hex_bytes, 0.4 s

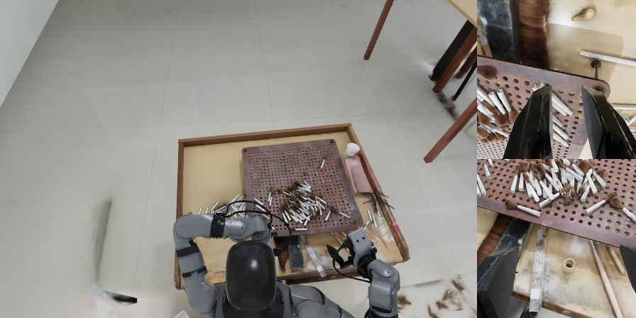R 299 851 277, -33 60 73, 92 1 40, 80. L 70 904 313, 20 97 17, -96 22 -15, 23. Camera 1011, -2 82 57, 100 2 0

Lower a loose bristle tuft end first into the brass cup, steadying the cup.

8008008008008008000008EE85C7F87CE869BAAB3E
